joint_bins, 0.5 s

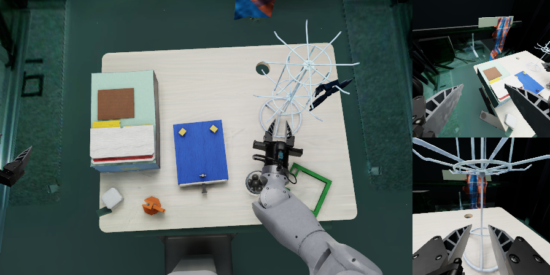R joints -85 -64 37 -54 41 -41 -37, 437 -275 107, 95 -24 -20, -25 -97 1, 31. L joints 140 -43 -133 -113 -40 28 -38, 345 386 357, 72 -34 -60, -40 -91 4, 78. Camera 149 -38 1163, 23 -1 -97, -5 -100 0

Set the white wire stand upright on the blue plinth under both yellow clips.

138 121 130 146 137 127 143 101 128 128 128 128 128 128 128 255
